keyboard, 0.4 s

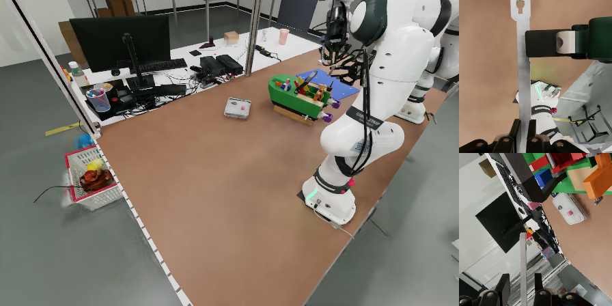R 543 416 947, -92 28 29, 5 79 -61, 29. L 494 365 894, 4 78 -62, 92 -27 -28, 11. Camera 752, 5 74 67, 100 -7 0

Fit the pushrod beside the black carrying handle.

R> s1 L> x11
